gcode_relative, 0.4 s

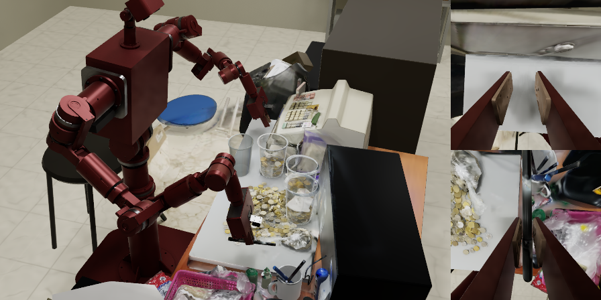R 548 -345 153, 26 4 -96, 16 -99 0, 11. L 371 473 57, 42 9 -90, 10 -99 -5, 24. Camera 880 -1475 1280, -28 78 -56, 94 34 0

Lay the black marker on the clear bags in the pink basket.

T1 G91 G1 X-7.7 Y-28.2 Z30.4 A0.0 B0.0 C0.0 S4.3
T2 G91 G1 X0.0 Y0.0 Z0.0 A0.0 B0.0 C0.0 S24.7
